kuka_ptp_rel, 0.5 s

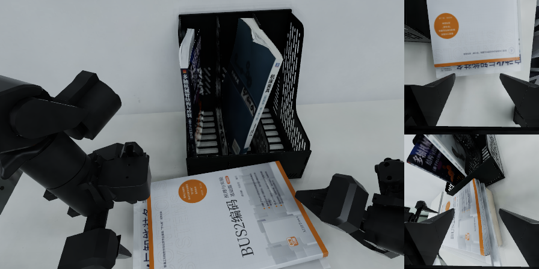R joints 34 40 14 -7 -7 52, 211 -136 98, 64 56 -53, 4 -71 -71, 86. L joints -25 76 53 -61 16 59, 191 162 98, -1 -30 -95, -100 -8 4, 86. Camera 0 38 470, 72 1 -70, -2 -100 -3

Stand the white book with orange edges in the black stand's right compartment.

R: PTP_REL {A1 0.83, A2 8.64, A3 -2.56, A4 11.31, A5 0.67, A6 0.43}
R: GRIP(86.0)
L: PTP_REL {A1 -3.80, A2 1.95, A3 -2.02, A4 5.02, A5 -0.42, A6 -3.88}
